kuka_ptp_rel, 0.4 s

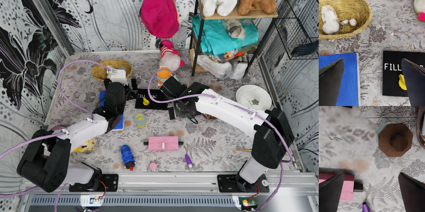R joints 47 98 80 -54 20 35, 266 -72 117, 44 -2 -90, 14 -99 9, 78. L joints -26 81 38 26 -23 -9, 396 186 154, 97 -2 -26, -2 -100 1, 81. Camera -117 6 852, 50 3 -86, 1 -100 -3

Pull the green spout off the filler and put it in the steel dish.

R: PTP_REL {A1 11.54, A2 0.78, A3 -13.34, A4 29.80, A5 25.47, A6 -1.95}
R: GRIP(90.2)
L: GRIP(81.3)
